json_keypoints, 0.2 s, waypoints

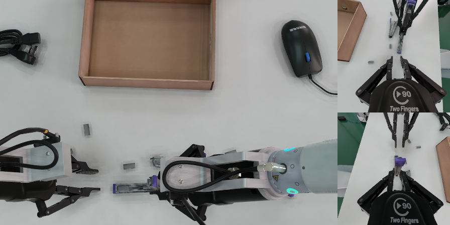R 375 26 41, 0 67 -74, 100 0 0, 16. L 385 137 39, 3 -62 -78, -99 -13 6, 27. Camera 299 -2 847, 25 1 -97, 0 -100 -1
{"right": {"points": [374.8, -53.8, 130.1, 356.6, 26.4, 40.9, 392.8, 26.3, 40.7]}, "left": {"points": [381.5, 211.3, 132.6, 362.3, 133.6, 40.2, 408.6, 139.8, 37.3]}}

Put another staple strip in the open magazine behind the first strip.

{"right": {"points": [374.9, -53.6, 130.4, 364.7, 26.5, 41.0, 384.7, 26.5, 40.9]}, "left": {"points": [402.3, 229.4, 148.6, 395.2, 164.9, 45.3, 438.0, 178.4, 43.7]}}
